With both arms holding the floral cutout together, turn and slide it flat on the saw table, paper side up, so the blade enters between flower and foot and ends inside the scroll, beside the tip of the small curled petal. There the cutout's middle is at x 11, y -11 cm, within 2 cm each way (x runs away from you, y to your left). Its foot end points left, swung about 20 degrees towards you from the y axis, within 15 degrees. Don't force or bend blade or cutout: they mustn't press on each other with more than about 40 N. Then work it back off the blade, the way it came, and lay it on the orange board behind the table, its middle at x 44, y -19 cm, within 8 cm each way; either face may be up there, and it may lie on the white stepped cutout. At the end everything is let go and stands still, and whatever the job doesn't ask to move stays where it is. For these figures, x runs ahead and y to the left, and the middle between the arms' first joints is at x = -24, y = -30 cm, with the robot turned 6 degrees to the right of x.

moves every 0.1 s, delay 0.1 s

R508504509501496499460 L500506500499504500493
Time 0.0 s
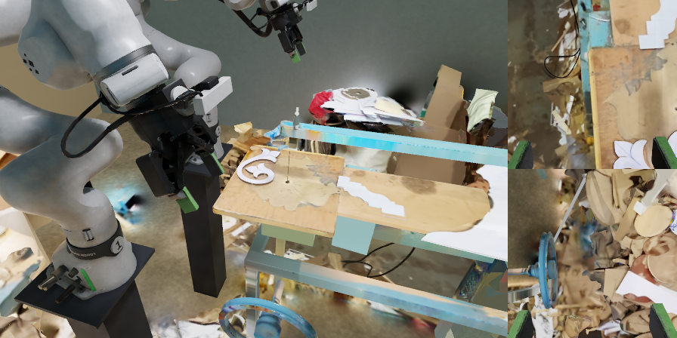C533 R483577350546587485469500405085e346534412 L540574526548587486468502405086e391534556

R515508518502492497460 L500512501498508499493
R525513528503487495460 L501518501496513499494
R531517534504484494467 L501522499495516498500
R532518535504483494477 L500522496494518498500
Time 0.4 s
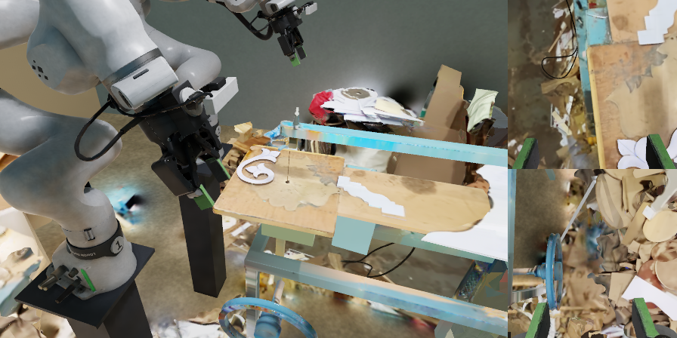C533 R487579355549586489475501403057e345534408 L540578528547587482462502408079e392534558

R532519535504482494487 L500522494494518497500
R532518535504482493500 L499522493494519497500
R532518535504482493500 L499521493494519497500
R531519536505482493500 L499522494494519497500
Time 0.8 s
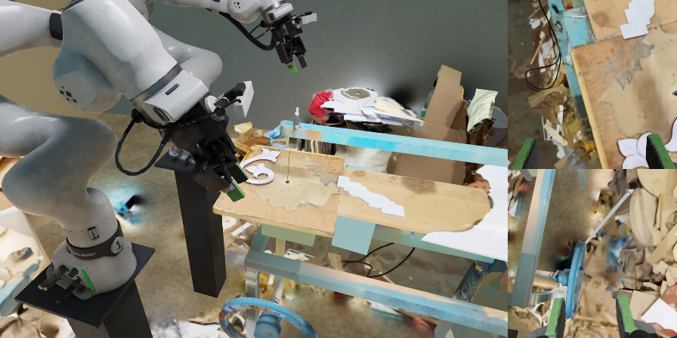C533 R496585366555584500492506400039e346531398 L540585528544585470447498415079e393535564

R530519536505482494500 L499522494494519496500
R530519535504482494500 L499522494494519496500
R529520536504482494500 L498523494495519497500
R529521536504482493500 L498523494495519497500
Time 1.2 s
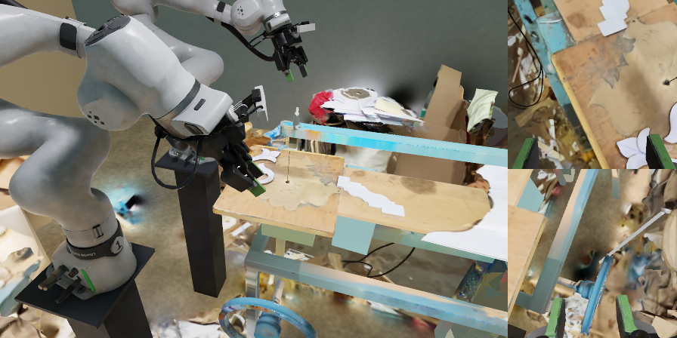C533 R505591379559579515512510401039e352526384 L539593528538582456431494428079e396537572

R527521536504483494500 L499523494496518497500
R526522536504483494500 L499525495496518497500
R525522537503483494500 L498526495496518497500
R523522535503483493500 L498527496497518497500
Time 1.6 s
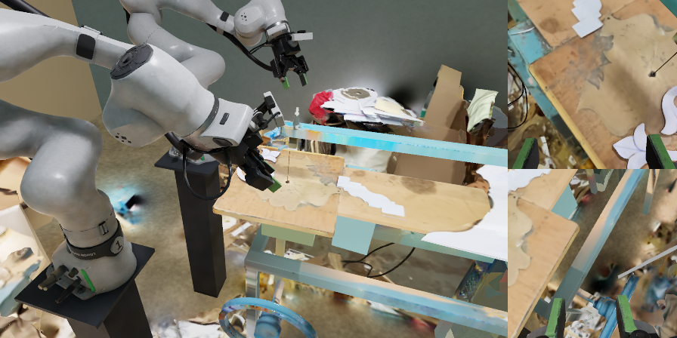C533 R511596389560575527527513405039e360522373 L537599527532578447421492440079e399538578

R522523536503483493500 L497527496497518498500
R520524536503483493500 L496528496497519498500
R519524536503483493500 L496528496497518498500
R517524536503483493500 L494529496498519498500
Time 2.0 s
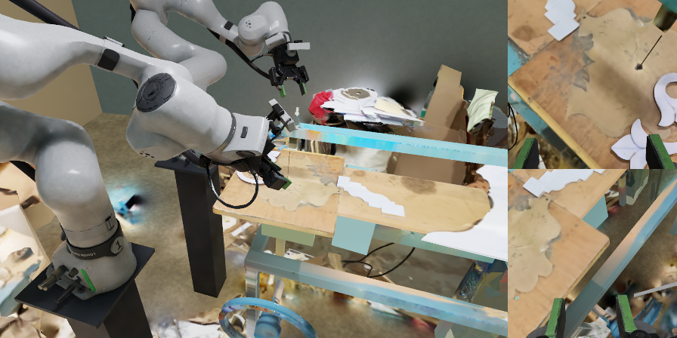C533 R517604402558570542546514412039e375520357 L535608525523574437410491456079e404539585

R517523537503483493500 L493529497498519499500
R517521536503483493500 L492529497498519499500
R516522536503483493500 L491529498498519499500
R515522537503483493500 L490529498498520499500
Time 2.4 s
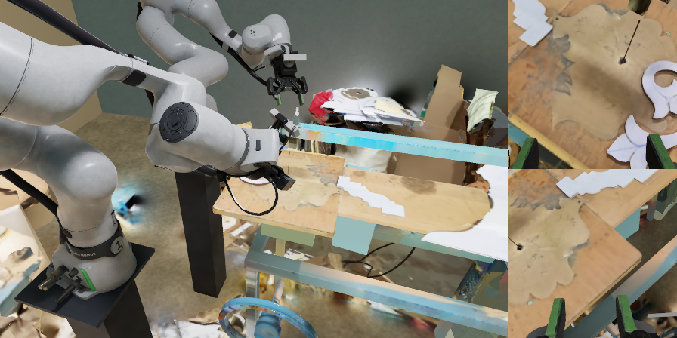C533 R520612412554566552559514421039e390523345 L533615523516571431405492470079e409539591

R514521537504484492500 L490529499498519499500
R512521539505483492500 L489529499498520500500
R510521540506483492500 L489530498498520500500
R508520541507483491500 L488530498499520499500
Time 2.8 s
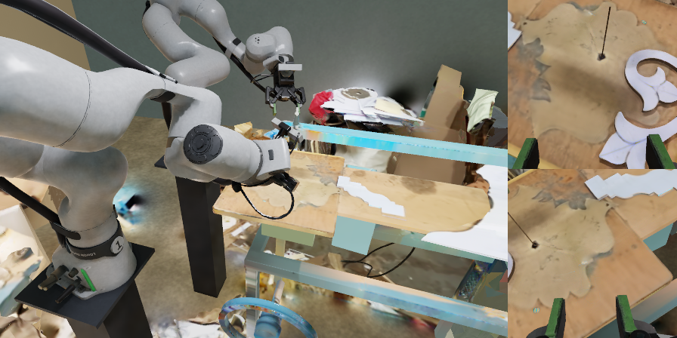C533 R522622424547562563573512433039e409530335 L528624520503566425401493490079e417540597

R507521541507483491500 L488531498499520499500e538502520
R506522542507483491500 L486532498499520499500e538503519
R506523542508483491500 L486532498498520499500
R507514531507488493500 L490523500499515500500
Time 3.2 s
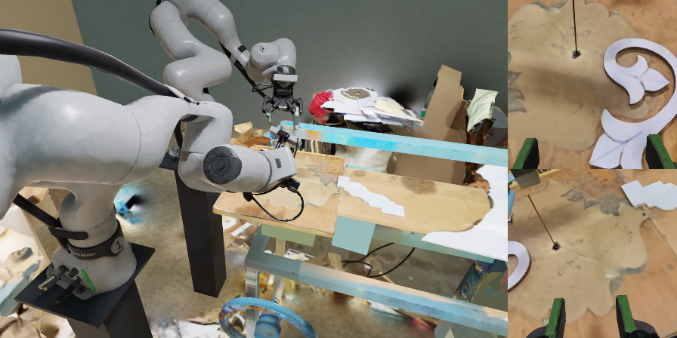C533 R522629435540558571583510445039e422538329 L524631518493564423400495505079e425541601

R506516530507488493500 L490523500499515500500
R505519531506487492500 L488525499499516499500
R503525535506485492500 L486530498499518499500
R504519529506488493500 L489524499500514500500
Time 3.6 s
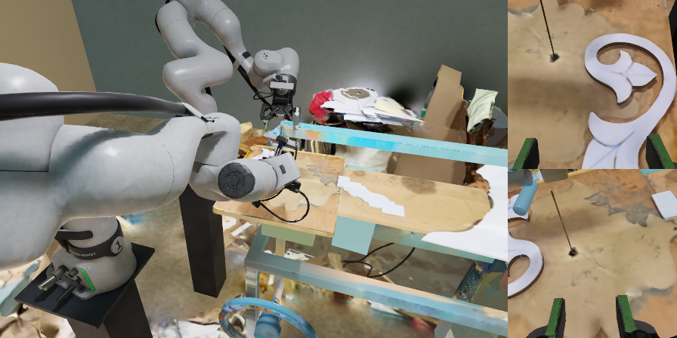C533 R522635443533554578590507457039e433548326 L521638516484561422402497518079e432543605

R503519528506488494500 L490523499500514500500
R503518525506489494500 L491522500500514499500
R502519523506489495500 L490523501500514499500
R501519522505490495500 L491521501501513500500
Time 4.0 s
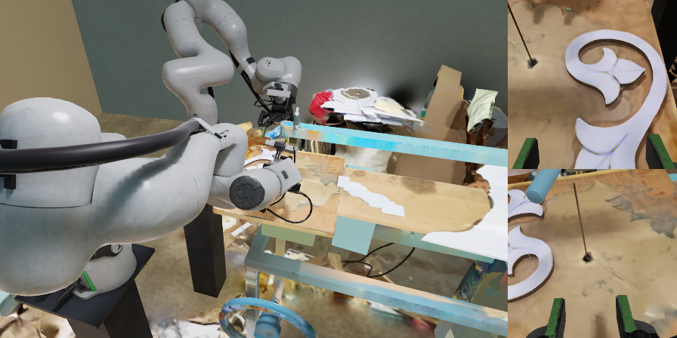C533 R521643451526550583594504468039e441558325 L517644513475559423405499530079e441544608

R502516519505491496500 L493518502501511500500
R503511515504493496500 L495514504501509500500e519505505
R503509512504494497500 L496512505501508500500e515505504
R502508510503495497500 L497510505501507500500
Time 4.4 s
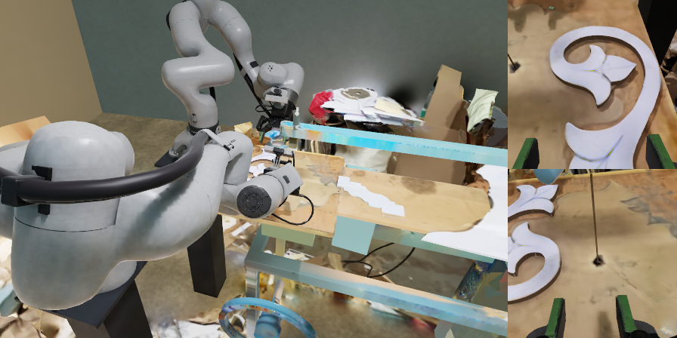C533 R520646455522547585596503473039e445564325 L515648512470558425407500537079e446545609

R501509509503495497500 L497509503501507500500
R501510509503495497500 L498509502500507500500
R501510509503494497500 L498509501500507500500
R501510509503494497500 L498509501500507500500
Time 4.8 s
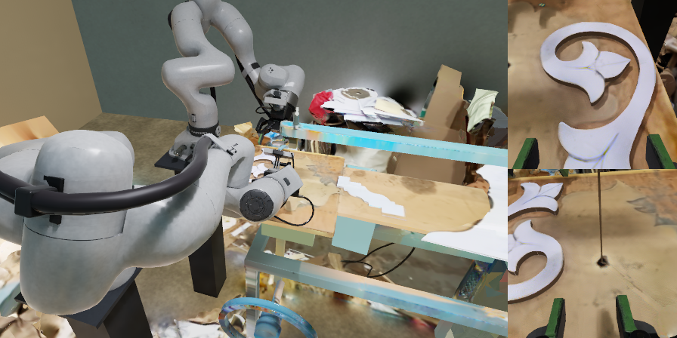C533 R520649457520547586597502476039e447567325 L514650512467558426408500540079e448546610

R502507508503495497500 L499507502500506500500
R502505506503497497500 L500505503500505500500
R502503505502497498500 L500503503500504500500
R502503504502498498500e503509500 L501503504500503500500
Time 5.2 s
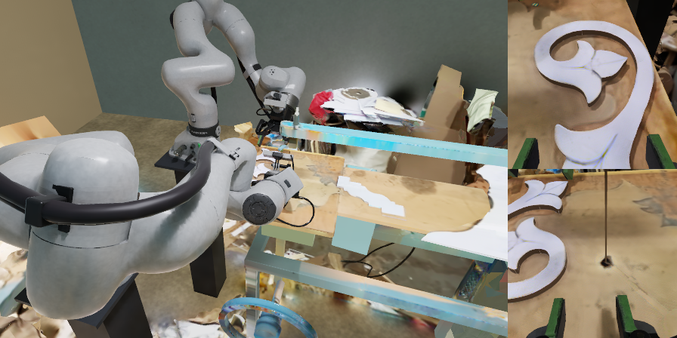C533 R519650458519546587598501478039e448569325 L513651511466558426409500542079e450546610

R503502504502498498500 L501503504500503500500
R503502504502498498500 L501502504500503500500
R503501504 L501502502
R502501503
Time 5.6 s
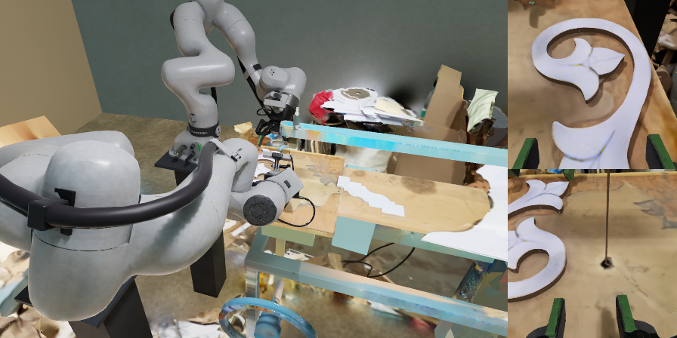C533 R520650458518545587598500480039e448570325 L513651512465558427410500543079e450547610

R501501501
hold
hold
hold
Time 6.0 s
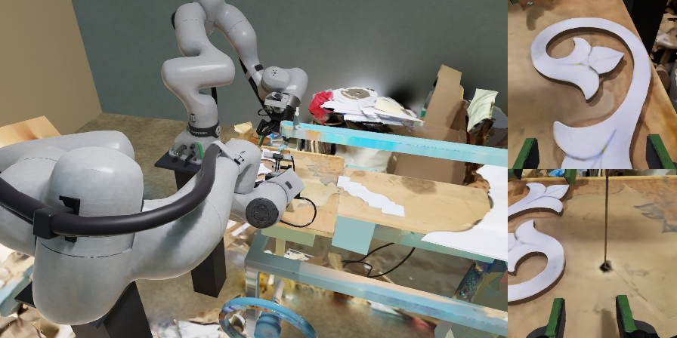C533 R520651459518543588598500480039e448572325 L514651512464558427411501545079e451548611

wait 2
L498505499
L498510498
L497513497
L499513495501498500500
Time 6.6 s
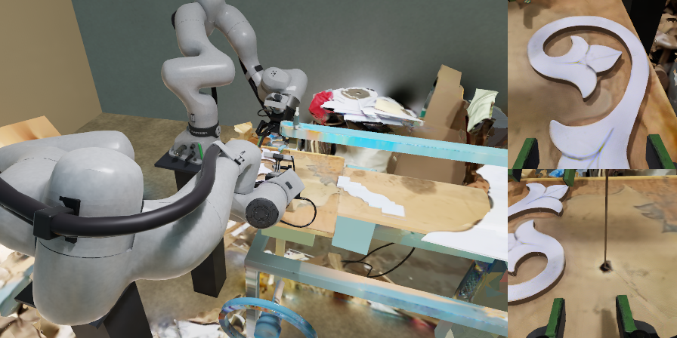C533 R520651459518543588598500480039e448572325 L512653512463558427411499545079e452548611

L502509495
L503508496
L503509496
L503511497
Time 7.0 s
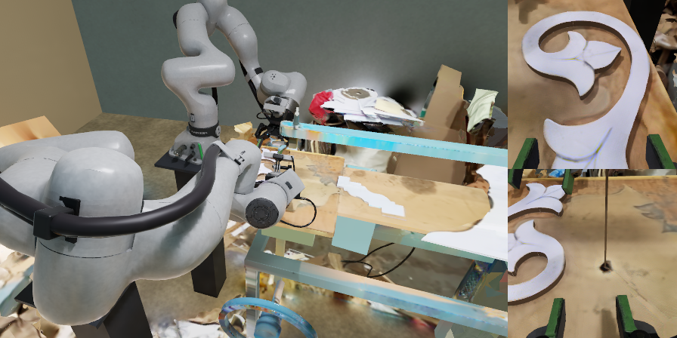C533 R520651459518543588598500480039e448572325 L512656512463558427411499545079e454549612

L503512497
L503509498
L504505498e503504502
L505503498e501503502
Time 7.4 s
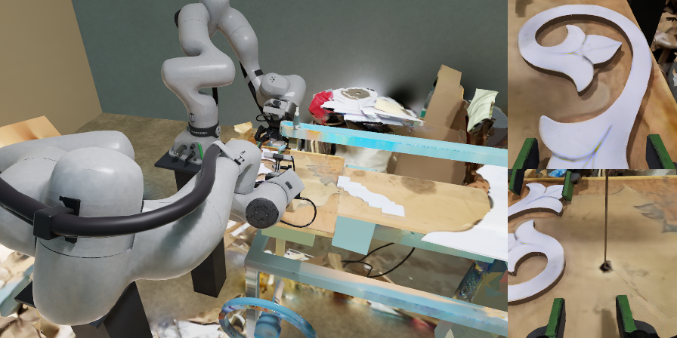C533 R520651459518543588598500480039e448572325 L511658511463558427410498545079e455550612

L505502498
L505501498
L504501498
L503500498
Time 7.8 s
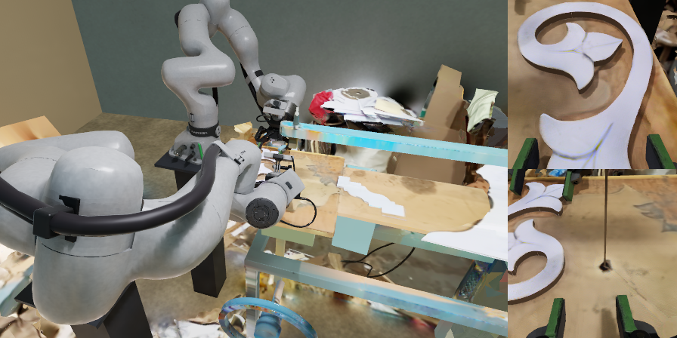C533 R520651458518544588598500480039e448571325 L512658511464558427410499544079e455550612

L502500498
hold
hold
hold
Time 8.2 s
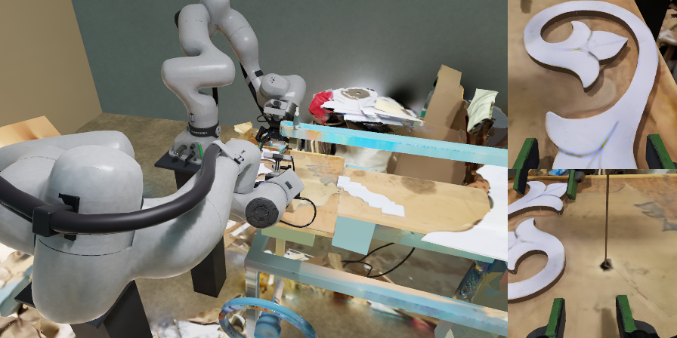C533 R520651458518544588598500480039e448571325 L513658511465558427410500544079e455550612

hold
hold
hold
hold
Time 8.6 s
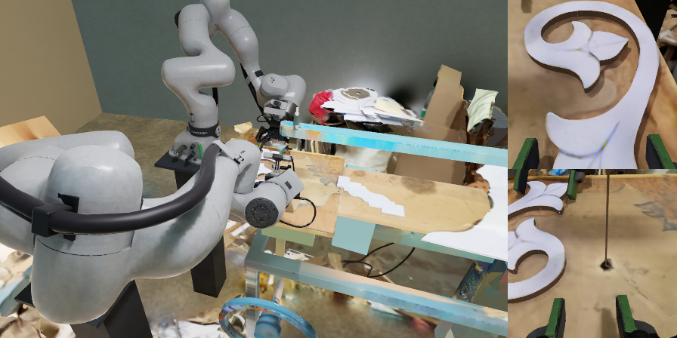C533 R520651458518544588598500480039e448571325 L513658511465558427410500543079e455550612

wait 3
L500500501500500499460
L500500501500500499460
L500500501500500500460
L500500501500500500460
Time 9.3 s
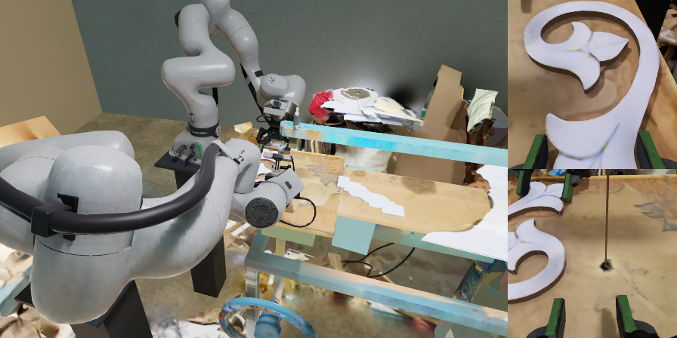C533 R520651458518544588598500480039e448571325 L513658511465559427410500543062e455550612

L499500501500500500460
L499500501500500500460
L499500501500500500460
hold
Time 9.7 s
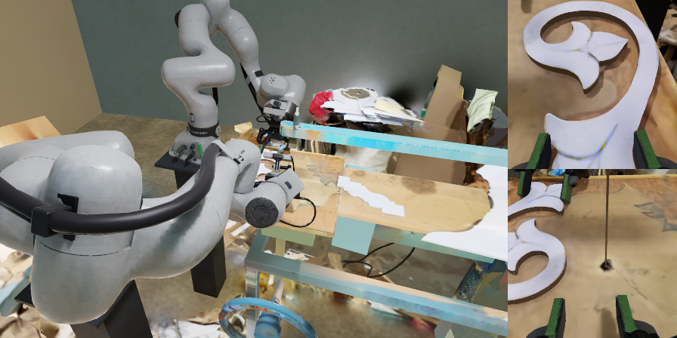C533 R520651458518544588598500480039e448571325 L513658511465559427410500543062e455550612

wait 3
L499496501
L499492501
L500492498
L500491496
L499492489
L500492483500499501490
